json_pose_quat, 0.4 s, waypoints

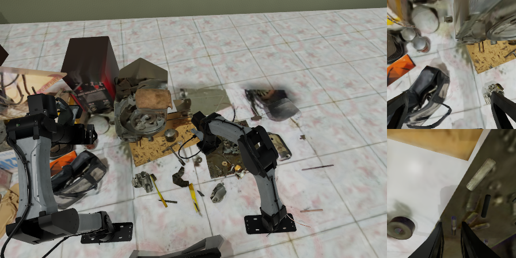R 333 -108 19, -1 0 -100, 58 -82 -1, 23. L 275 369 299, 46 -1 -89, -3 -100 0, 98. Camera -151 -30 929, 57 -1 -82, -5 -100 -2
{"right": {"position": [0.333, -0.108, 0.019], "rotation": [0.002, -0.953, -0.304, 0.004], "gripper": 0.023}, "left": {"position": [0.275, 0.369, 0.299], "rotation": [0.004, 0.971, -0.014, 0.237], "gripper": 0.098}}

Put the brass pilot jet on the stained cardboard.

{"right": {"position": [0.335, -0.107, 0.018], "rotation": [0.001, -0.953, -0.303, 0.003], "gripper": 0.000}}
